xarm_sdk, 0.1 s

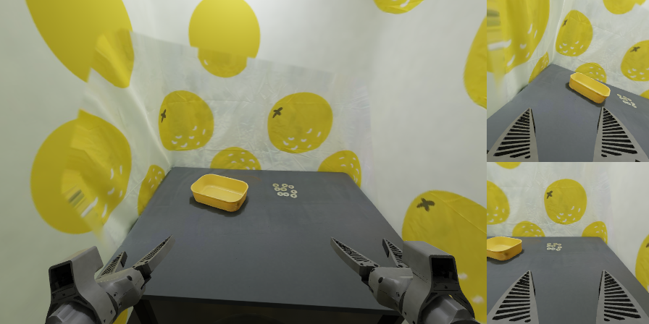R 217 -267 175, 94 -1 -34, -2 -100 -1, 119. L 210 264 164, 93 1 -36, 13 -94 31, 119. Base. Camera -123 25 584, 88 0 -47, 0 -100 0
right.set_servo_cartesian([217.3, -266.9, 174.5, -178.3, -70.1, -2.7])
right.set_gripper_position(845)
left.set_servo_cartesian([209.7, 263.5, 163.7, 139.4, -61.5, 44.8])
left.set_gripper_position(840)
base.move(0.0, 0.0, 0.0)

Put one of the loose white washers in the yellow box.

right.set_servo_cartesian([217.2, -266.9, 174.6, -178.3, -70.1, -2.7])
right.set_gripper_position(843)
left.set_servo_cartesian([209.5, 263.6, 163.7, 139.4, -61.6, 44.8])
base.move(9.7, 2.5, -0.1)
